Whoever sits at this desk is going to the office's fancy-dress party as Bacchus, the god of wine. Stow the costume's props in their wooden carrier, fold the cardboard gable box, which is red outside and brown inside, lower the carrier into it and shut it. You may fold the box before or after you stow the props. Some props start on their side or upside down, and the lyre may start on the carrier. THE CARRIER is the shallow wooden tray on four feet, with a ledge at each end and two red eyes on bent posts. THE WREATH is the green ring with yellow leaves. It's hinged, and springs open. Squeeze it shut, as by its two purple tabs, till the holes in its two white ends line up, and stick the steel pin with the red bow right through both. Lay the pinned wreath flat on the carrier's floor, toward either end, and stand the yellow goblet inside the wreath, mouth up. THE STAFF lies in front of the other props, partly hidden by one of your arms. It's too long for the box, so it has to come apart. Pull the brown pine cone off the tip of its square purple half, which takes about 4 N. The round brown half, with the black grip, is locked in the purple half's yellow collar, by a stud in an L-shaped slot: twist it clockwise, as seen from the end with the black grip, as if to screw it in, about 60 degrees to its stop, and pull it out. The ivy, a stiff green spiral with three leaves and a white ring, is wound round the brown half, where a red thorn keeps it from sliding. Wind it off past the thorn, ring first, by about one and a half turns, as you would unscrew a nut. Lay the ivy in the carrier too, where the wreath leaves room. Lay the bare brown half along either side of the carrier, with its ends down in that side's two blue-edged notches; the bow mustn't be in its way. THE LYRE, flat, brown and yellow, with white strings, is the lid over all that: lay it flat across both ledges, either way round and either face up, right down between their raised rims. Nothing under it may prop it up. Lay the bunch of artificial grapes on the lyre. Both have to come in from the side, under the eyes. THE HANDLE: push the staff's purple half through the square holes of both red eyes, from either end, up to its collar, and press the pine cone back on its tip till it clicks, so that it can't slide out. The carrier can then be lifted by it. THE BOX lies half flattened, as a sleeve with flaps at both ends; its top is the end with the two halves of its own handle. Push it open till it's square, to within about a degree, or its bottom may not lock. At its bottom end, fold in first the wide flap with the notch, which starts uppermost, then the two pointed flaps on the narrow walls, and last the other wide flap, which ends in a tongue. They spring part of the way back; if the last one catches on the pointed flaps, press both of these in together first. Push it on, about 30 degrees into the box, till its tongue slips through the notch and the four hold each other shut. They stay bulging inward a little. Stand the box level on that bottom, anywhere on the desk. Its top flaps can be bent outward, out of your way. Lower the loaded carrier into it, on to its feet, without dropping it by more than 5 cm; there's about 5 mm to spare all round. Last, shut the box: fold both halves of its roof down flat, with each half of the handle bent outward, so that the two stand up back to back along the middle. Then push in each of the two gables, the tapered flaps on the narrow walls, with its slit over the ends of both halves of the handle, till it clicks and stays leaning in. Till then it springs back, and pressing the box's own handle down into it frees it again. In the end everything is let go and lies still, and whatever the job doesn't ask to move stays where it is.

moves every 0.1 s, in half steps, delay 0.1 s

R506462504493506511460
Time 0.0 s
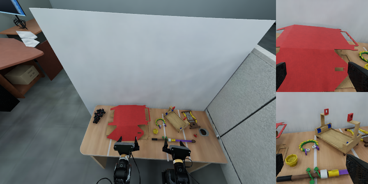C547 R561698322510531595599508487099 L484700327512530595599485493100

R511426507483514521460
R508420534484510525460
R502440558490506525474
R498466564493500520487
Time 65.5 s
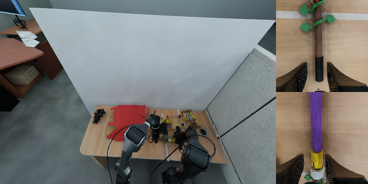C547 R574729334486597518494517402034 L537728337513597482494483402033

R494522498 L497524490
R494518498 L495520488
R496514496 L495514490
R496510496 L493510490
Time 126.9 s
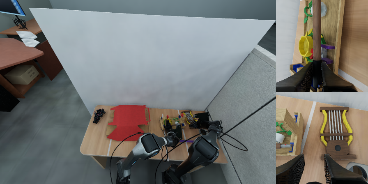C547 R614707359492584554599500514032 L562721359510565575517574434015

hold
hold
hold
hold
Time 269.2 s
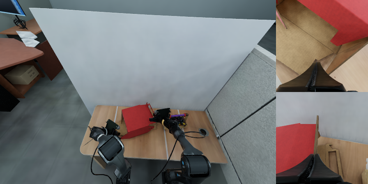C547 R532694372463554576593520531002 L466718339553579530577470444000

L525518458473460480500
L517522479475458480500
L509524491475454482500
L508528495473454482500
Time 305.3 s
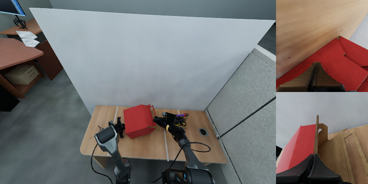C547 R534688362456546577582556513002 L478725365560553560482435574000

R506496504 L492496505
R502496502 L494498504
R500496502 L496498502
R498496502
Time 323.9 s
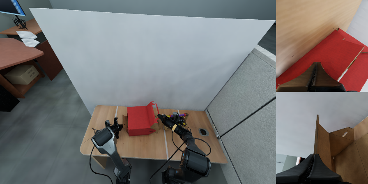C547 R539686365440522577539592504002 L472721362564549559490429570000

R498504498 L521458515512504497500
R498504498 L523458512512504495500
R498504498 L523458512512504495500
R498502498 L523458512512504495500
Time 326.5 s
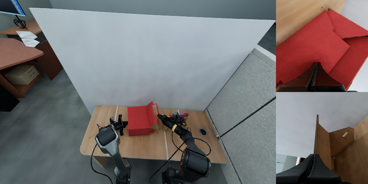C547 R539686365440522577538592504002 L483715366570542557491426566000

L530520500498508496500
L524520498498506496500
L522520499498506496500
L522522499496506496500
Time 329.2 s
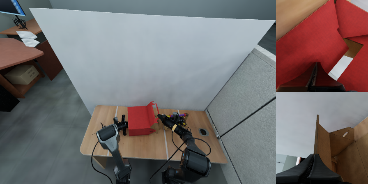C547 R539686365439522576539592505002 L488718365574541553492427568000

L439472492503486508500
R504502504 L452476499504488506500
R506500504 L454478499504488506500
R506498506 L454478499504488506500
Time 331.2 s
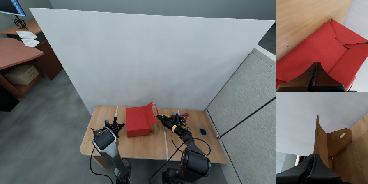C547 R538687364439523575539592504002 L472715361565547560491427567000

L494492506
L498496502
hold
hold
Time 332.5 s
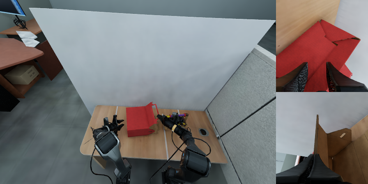C547 R538686364439523576539592504002 L472707361561549562500421562044

L509448487513516547527
L505446490513514547512
L503446492513514547500
L503444492515514549500
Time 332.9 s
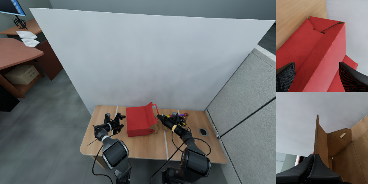C547 R538686364439523576539592504002 L474697359554557562525419553072

L501446492515512549500
L501446492515512549500
R485498487500514496498 L500454494515512547500
R470496476502530494498 L500458496517512549500
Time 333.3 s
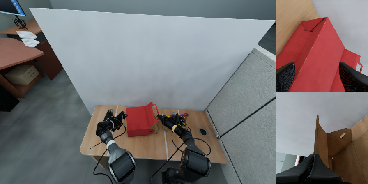C547 R538686364440523577540592504002 L476687357545564563549424542072

R462496468499540492498 L498468496517512549500
R462500467497544490498 L496472498517512549500
R472504472497538490498 L496480498519512549500
R478506477495530490498 L496482498519512551500
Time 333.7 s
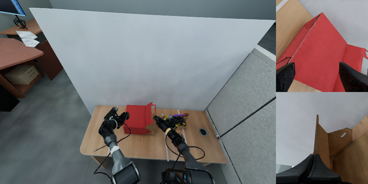C547 R531684360459524588543590496002 L477683355535568565569435531072

R485508481495524492498 L496488498521512551500
R485506483497518492498 L498498496519512549500
R485506483497514492498 L498506496519512549500
R485506485497512492498 L498508496519512549500
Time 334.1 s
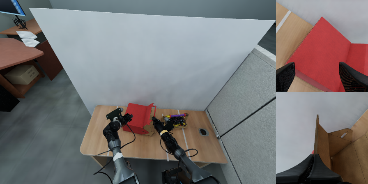C547 R528684358472526592544589488002 L479681354524568570585451518072

R487504487498510494498 L498508498519512551500
R485500489500510494498 L496508498521512551500
R481498489500510494498 L496508498521512549500
R481498489502512494498 L496506500521510545500
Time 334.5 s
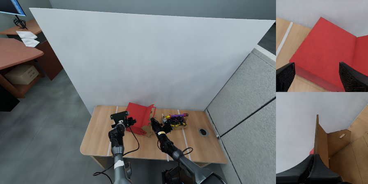C547 R526685356478528593545588484002 L480683352513566574596474506072

R485498493502510494498 L496500504516508533500
R488498495502508494498 L496496506516506527500
R486498497502508494498 L498496506514506523500
R484496497502510494498 L500496504516506523500
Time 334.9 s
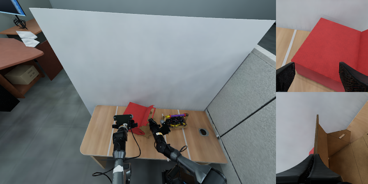C547 R524685355484529594545587481002 L480685351507563577599490500072

R482496495502510494498 L500496504516506525500
R488496497502508494498 L498494506513504517500
R492498499502504494498 L499492508511502509500
R496498500 L501490508508502503500
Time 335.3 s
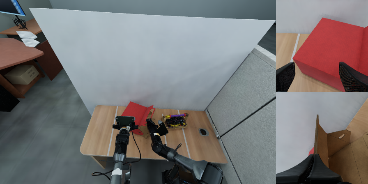C547 R522684354490529595545587478002 L480685350502561579600500498072

R496498500 L503490508508502501500
R494496500 L503492508506502502500
R494496500 L503492508506502504500
R496498500 L503494508506502504500
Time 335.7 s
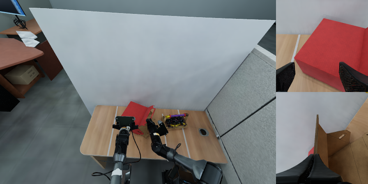C547 R522684355490529595546586478002 L480685351502560580600500497072

L500496506
hold
hold
hold
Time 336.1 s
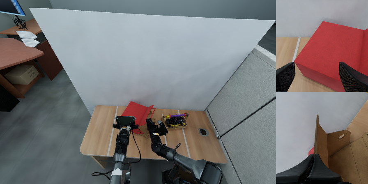C547 R522684355490529595547586479002 L480684351502558581600501497072

hold
hold
hold
hold
R500502500500500500532
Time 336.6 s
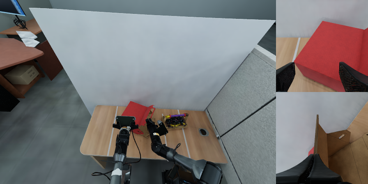C547 R522684355490528595547586479002 L480684351502558581600501497072

R500502500500500500532
R500502500500500500523
hold
hold
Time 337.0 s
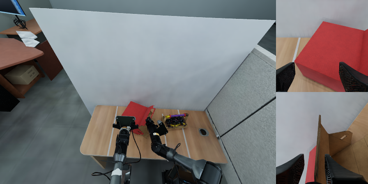C547 R522684355490528596547586480033 L480684351502558581600501497072

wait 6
R524494494504498500500 L523518488490510505500
R547486489508496497500 L545536477481518511500
R547482489508494499500 L544540475481518511500
R547470491512492503500 L542546465477520520500
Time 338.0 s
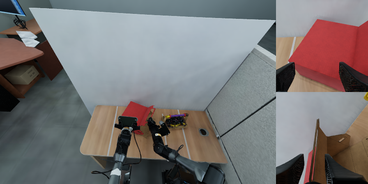C547 R527683354490526596548586482033 L485686349506562578599504489072

R548464495516490505500 L543552459476524526500
R552466497514490505500 L545550457478526534500
R548474497510490503500 L537546457483524539500
R555498490500496498500 L532528468495522542500
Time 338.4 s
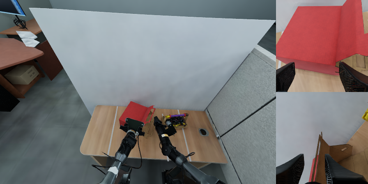C547 R536678354485518597546588491033 L494693343508570571595517472072

R561516486492502495500 L524512476503520542500
R547518487492504495500 L511504487506512530500
R527510490494502498500 L514490493514510525500
R512500493 L518482497520510523500
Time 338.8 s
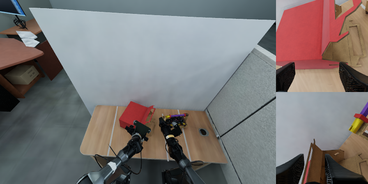C547 R543681353486522597548587487033 L499694340504569572586534463072

R506494496 L516482497519510521500
R506494498 L512480501519506517500
R506494498 L508482501517504511500
R506492498 L506484502515502509500
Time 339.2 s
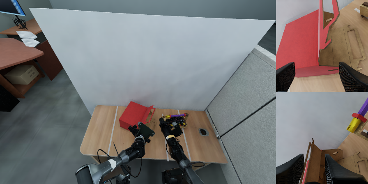C547 R544681352486523596548587487033 L504690340506561579581544460072

R504494498 L502486502513500507500
R504496500 L502488502511500507500
L502488502511500507500
L502488502511500507500
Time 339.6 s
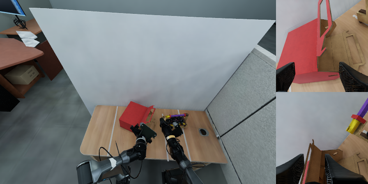C547 R544681352487522597548587487033 L507688340507556583579547461072

L498490502509500507500
L494494502506498506500
L490496503504496506500
L490498501502496504500
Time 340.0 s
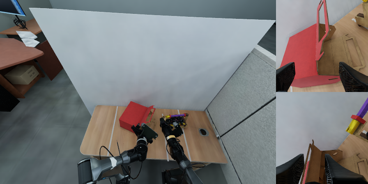C547 R544681352487522597548587487033 L508687340508553584578550461072

L488500501500496506500
L488500501500496504500
L488500503500496504500
L490500501
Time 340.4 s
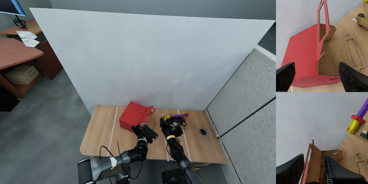C547 R544681352487522597548587487033 L507687340507553584578550462072

L492500501
L496500500
hold
hold
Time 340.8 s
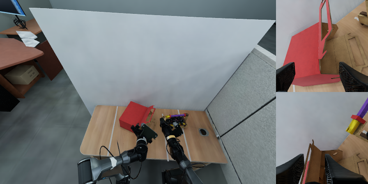C547 R544681352487522597548587487033 L507687340506553585577551462072

hold
R486470495510496499466 L500506504500498502500
R473442492518490501466 L503514510
R465422488524488500480 L503518512500498504500
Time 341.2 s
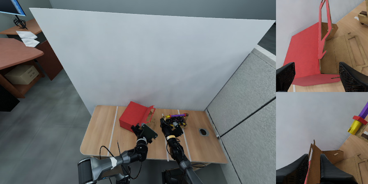C547 R543677352485518597548587491000 L506688340505553584577552463072

R463418488526486502500 L505518518
R461418487526486500500 L509516521
R463418486526486502500 L510516525
R465418488526488502500 L510516525
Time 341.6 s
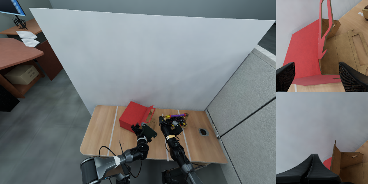C547 R537664350477505597548587507000 L506690344502553585576554464072

R469426490524490502500 L510514523
R473438492522492501500 L509512519
R479448491518494501500 L509510515
R483458493514494501500 L509508511
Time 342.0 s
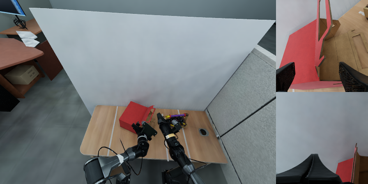C547 R532654349472494596547586519000 L507693347502554584576554463072

R488464495512496501500 L507506510
R492476497508496501500 L506504506
R494484496506498502500 L507506508
R496492498 L507510512
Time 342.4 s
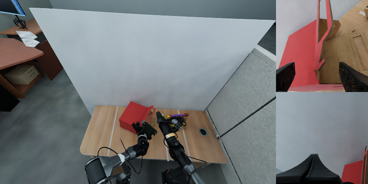C547 R531651348470490595546585523000 L507694348502554584576554463072

R498494498 L507510516
R500494498 L507510516
R498494498 L509510515
R498496498 L509508511
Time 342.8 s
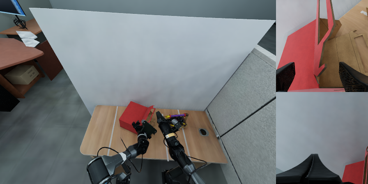C547 R530650348470489595546585524000 L507695351502554584575554463072

L506506506
L506504502
L506502500
L506502500
